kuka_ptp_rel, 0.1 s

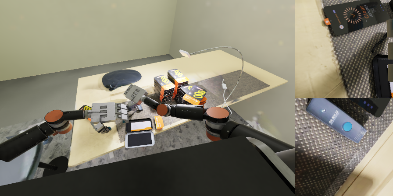R joints 154 -104 -11 37 -53 -24 -69, 626 -9 53, 20 -27 -94, -98 -13 -17, 84, tips -100 -50 144, -127 -152 145, -100 -169 142, -71 -184 139. L joints -138 -66 -21 77 -133 -38 -76, 459 133 79, 26 11 -96, 53 -85 4, 68, tips -101 56 141, -114 139 143, -87 155 141, -57 167 137. Torso joints 511. Base. Head -11 49. Camera 125 -14 648, 67 -12 -74, -18 -98 0

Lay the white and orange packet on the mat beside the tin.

R: PTP_REL {A1 -4.65, A2 3.45, A3 4.12, A4 10.63, A5 3.11, A6 -7.75, A7 -9.61}
R: GRIP(85.0)
R: SET_index({index_x -0.7, index_y -1.0, index_z 0.0})
L: GRIP(70.6)
